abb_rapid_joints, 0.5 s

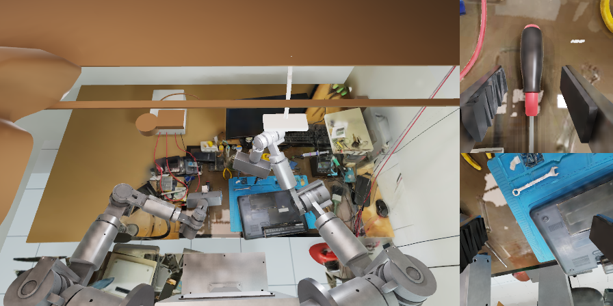R joints 158 -92 -105 -53 18 126 54, 495 -116 180, -12 10 -99, -35 -94 -5, 80. L joints 21 81 26 -93 -31 83 -123, 488 88 33, 62 -6 -79, 3 -99 10, 42. Camera 69 5 1269, 46 -3 -89, -3 -100 2
T_ROB_R: MoveAbsJ [158.1,-91.8,-104.7,-52.9,17.7,126.2,54.2], vmax, fine, tool0;
T_ROB_R: g_MoveTo 79.7;
T_ROB_L: MoveAbsJ [20.8,80.5,26.2,-93.0,-31.1,83.3,-123.1], vmax, fine, tool0;
T_ROB_L: g_MoveTo 42.1;

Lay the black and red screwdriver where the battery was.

T_ROB_R: g_MoveTo 80.2;
T_ROB_L: MoveAbsJ [18.7,80.0,24.3,-97.0,-33.0,86.8,-122.7], vmax, fine, tool0;
T_ROB_L: g_MoveTo 79.0;
